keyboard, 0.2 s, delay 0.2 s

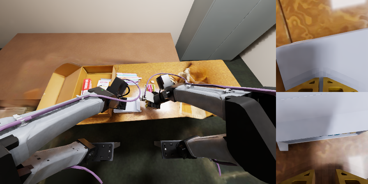R 61 539 196, -56 83 2, 8 2 100, 17. L -103 524 191, 5 96 28, 99 -1 -15, 0. Camera 565, 1 89 46, 100 -1 0

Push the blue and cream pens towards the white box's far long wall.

R> d14 r21 w6 q2 j2 z43 L> r27
